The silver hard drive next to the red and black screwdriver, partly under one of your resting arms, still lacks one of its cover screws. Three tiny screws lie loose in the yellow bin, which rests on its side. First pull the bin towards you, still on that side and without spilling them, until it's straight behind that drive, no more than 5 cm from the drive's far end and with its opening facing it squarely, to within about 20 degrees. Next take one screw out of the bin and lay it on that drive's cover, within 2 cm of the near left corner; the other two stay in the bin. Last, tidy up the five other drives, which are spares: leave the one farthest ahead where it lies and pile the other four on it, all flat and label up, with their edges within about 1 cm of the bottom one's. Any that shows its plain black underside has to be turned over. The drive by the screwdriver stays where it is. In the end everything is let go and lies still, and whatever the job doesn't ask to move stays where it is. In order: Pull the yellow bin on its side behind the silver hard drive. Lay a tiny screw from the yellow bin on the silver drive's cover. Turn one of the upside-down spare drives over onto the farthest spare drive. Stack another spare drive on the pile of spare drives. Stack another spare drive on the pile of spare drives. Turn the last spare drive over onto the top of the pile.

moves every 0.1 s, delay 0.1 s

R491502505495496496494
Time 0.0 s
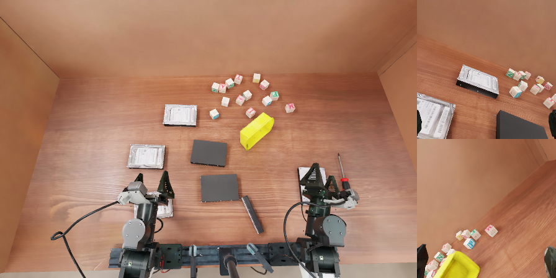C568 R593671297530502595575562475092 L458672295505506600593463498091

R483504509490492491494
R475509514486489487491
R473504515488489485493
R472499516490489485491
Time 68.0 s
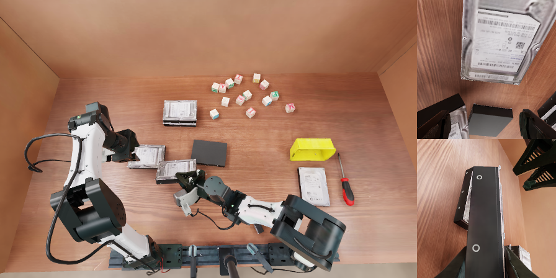C568 R475693298417533545496416554026 L439690321532595507490496599043

R522460524511497507490 L509499547509499506495
R520456525512497507490 L510499545508499507489
R519453526513497508490 L510499547509498507489
R517450528514496508490 L510499547509498507494
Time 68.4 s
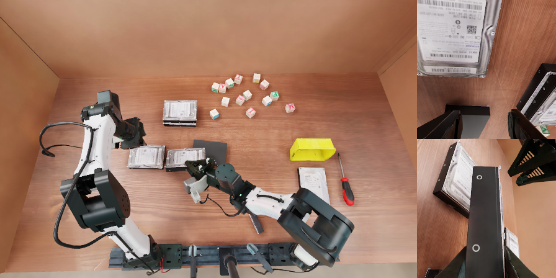C568 R481692307418531547497414551026 L443691333529595514491488599031

R517455532513497507490 L511500547509498507488
R516458534513497507490 L512500549510498507489
R514461533513497506490 L512500547509498507495
R515465533512496505490 L513501546509498507491
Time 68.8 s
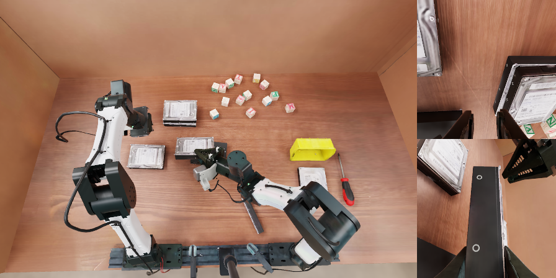C568 R489689318419528551499412548026 L448692346524594522493479597017

R516469533512496504490 L514501547510498507491
R516471531511496504490 L515501545510498507500
R517470531512497503490 L517502544510498508493
R517469532512497503490 L517502545510498508493
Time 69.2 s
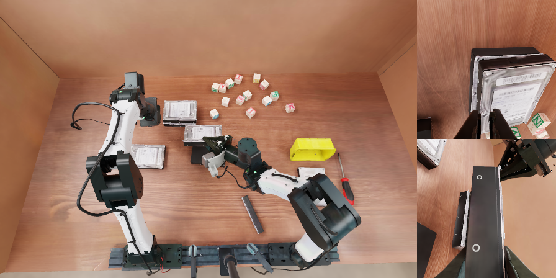C568 R497687329420525554501410544026 L453694359520593530495470595004

R516468531512497503490 L517502543510498508500
R515480528509497502490 L517504544510498507500
R513492523505498500490 L518505544510497508500
R511500519503498499490 L517505543510497507500
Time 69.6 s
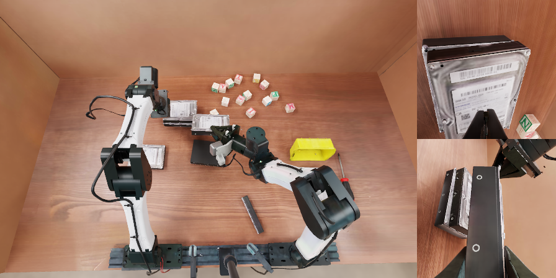C568 R503687339421524557502409541026 L460696370515591537498462593000

R505493512504497500490 L518507541510497508500
R500481508507496502490 L517507539510498507500
R497471506509496504490 L514506536509498507500
R496468506510496504490 L511505531508498506500
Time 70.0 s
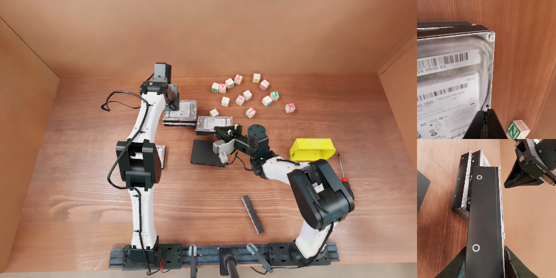C568 R506694341423530557499411546026 L467700381510589544501456590000

R496469505509496504490 L508505525508497506500
R496470505509496504490 L506505520508497505500
R497473504508497503490 L505505517507497505500
R499480502506498502490 L504508512505498505500
